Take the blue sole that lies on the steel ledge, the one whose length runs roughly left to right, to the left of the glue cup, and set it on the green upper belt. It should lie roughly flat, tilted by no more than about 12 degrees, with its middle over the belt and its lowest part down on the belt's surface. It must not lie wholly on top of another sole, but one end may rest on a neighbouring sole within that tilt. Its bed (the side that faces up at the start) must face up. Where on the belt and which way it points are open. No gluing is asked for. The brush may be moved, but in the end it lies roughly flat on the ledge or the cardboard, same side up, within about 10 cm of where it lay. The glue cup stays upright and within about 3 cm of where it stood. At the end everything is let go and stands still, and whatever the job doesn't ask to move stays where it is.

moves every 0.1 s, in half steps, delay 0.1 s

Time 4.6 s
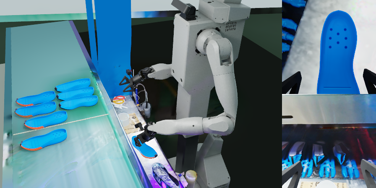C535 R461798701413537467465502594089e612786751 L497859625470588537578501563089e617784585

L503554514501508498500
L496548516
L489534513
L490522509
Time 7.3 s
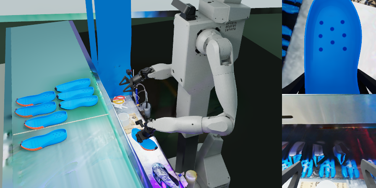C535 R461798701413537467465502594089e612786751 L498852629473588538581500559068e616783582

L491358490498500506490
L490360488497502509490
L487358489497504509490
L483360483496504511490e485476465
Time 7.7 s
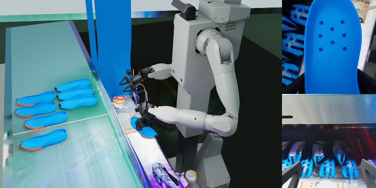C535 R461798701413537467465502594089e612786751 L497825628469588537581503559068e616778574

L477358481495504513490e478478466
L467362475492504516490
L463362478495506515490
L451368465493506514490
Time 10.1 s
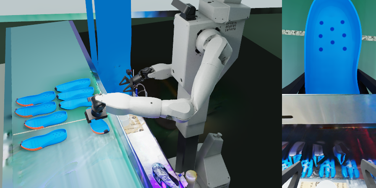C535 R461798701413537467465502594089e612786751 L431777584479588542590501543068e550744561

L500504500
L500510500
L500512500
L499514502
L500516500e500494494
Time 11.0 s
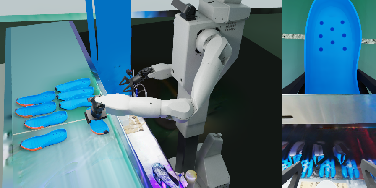C535 R461798701413537467465502594089e612786751 L431778585479588543591500542068e550744561

L501504498
L501502496500500500523
L501500496500500500523
L502494494500500500521
L503488492
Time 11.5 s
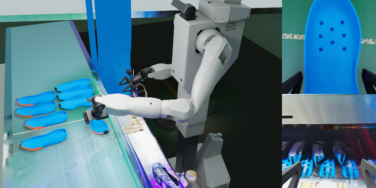C535 R461798701413537467465502594089e612786751 L431778585479588544591500542087e550744561

L504462489
L505436485
L513414481e507452462
L519402477e515446454
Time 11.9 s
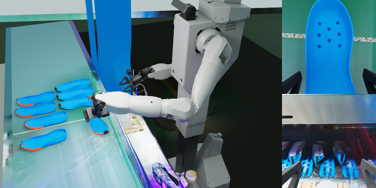C535 R461798701413537467465502594089e612786751 L433772585480588544591500541088e550741559

L523408472
L521430478
L517460489
L510478495
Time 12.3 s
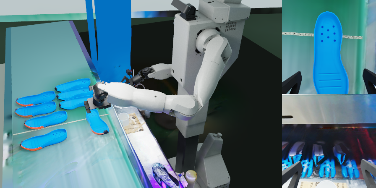C535 R461798701413537467465502594089e612786751 L436755581478587543591502542088e553733552

L505494498e505480487
Le504482489
L500494494
L498490493
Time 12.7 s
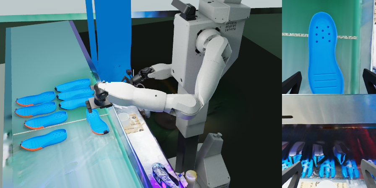C535 R461798701413537467465502594089e612786751 L438756582481588544591499541088e554731550

L499496496
hold
hold
hold
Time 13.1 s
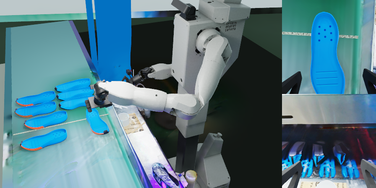C535 R461798701413537467465502594089e612786751 L437754581480588544591500542088e554730550

hold
hold
hold
hold
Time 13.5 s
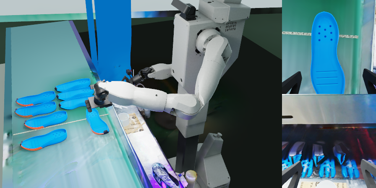C535 R461798701413537467465502594089e612786751 L437754581480588544591500542088e554730550

hold
hold
hold
hold
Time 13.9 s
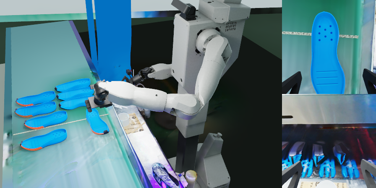C535 R461798701413537467465502594089e612786751 L437754581480588544591500542088e554730550

hold
hold
hold
hold
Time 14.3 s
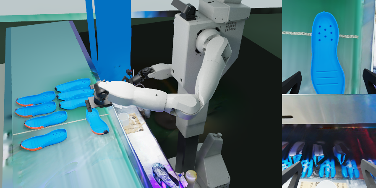C535 R461798701413537467465502594089e612786751 L437754581480588544591500542088e554730550

done
